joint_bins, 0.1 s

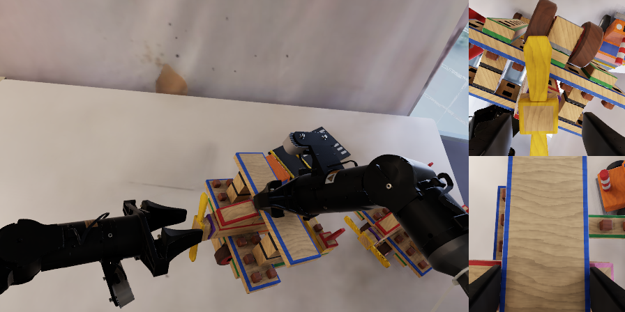R joints 26 80 -68 32 57 -11, 278 -71 261, 26 57 -78, 44 -79 -43, 63. L joints -25 54 -33 -73 33 -119, 207 70 263, 46 -78 -42, 70 61 -37, 55. Camera 2 -36 733, 60 8 -79, 13 -99 0

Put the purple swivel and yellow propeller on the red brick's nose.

128 128 128 128 128 128 58 129 127 127 131 130 128 144
